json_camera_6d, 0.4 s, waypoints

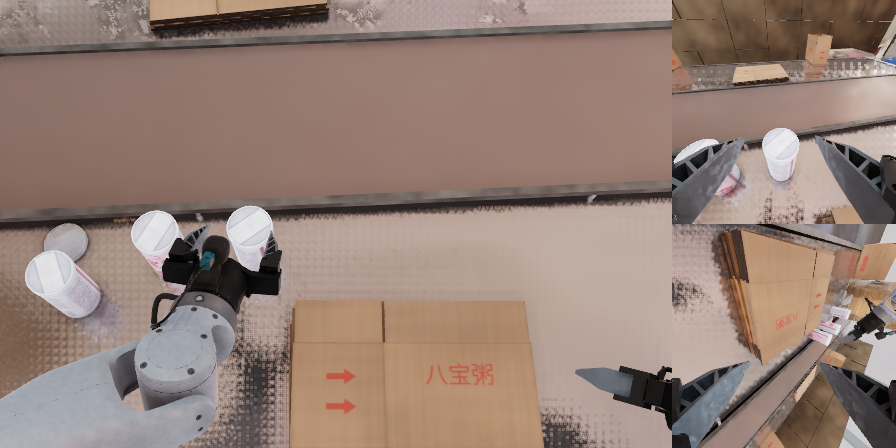R 314 184 764, -69 -8 72, -67 -29 -68, 82. L -128 17 849, 10 -58 81, 99 11 -5, 82. Camera 941, 0 -41 -91
{"right": {"position": [0.314, 0.184, 0.764], "rotation": [-0.267, 0.952, -0.146, -0.671, -0.293, -0.681], "gripper": 0.082}, "left": {"position": [-0.128, 0.017, 0.849], "rotation": [0.063, -0.806, -0.588, 0.993, 0.112, -0.048], "gripper": 0.082}}

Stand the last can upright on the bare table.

{"done": true}
